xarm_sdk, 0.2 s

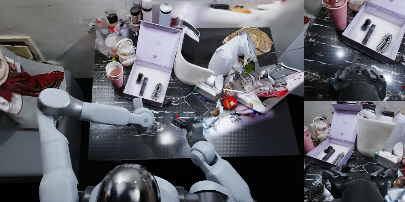R 426 -217 175, 82 12 -56, 14 -99 -2, 102. L 449 16 86, 43 10 -90, 22 -97 0, 30. Camera 3 -36 1371, 37 -2 -93, 0 -100 2
right.set_servo_cartesian([425.8, -216.6, 174.9, -178.3, -55.6, 6.5])
right.set_gripper_position(850)
left.set_servo_cartesian([449.4, 15.8, 85.9, -180.0, -26.0, 13.0])
left.set_gripper_position(253)

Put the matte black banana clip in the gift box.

left.set_servo_cartesian([484.0, 6.0, 88.0, -180.3, -26.9, 8.7])
left.set_gripper_position(0)
